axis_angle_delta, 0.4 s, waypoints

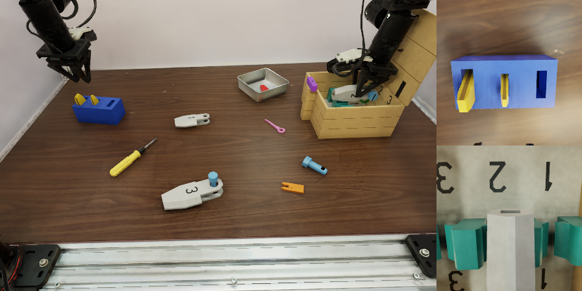R 420 -354 74, 4 18 -98, 100 -1 4, 23. L 415 357 139, 21 -4 -98, -22 -98 0, 27. Camera -215 10 454, 75 1 -66, -1 -100 -3

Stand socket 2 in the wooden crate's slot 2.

right position: -0.8 1.3 -1.8; rotation: 0.51 0.86 0.04 3.2; gripper: 0.0
left position: 0.0 0.0 0.0; gripper: 2.5
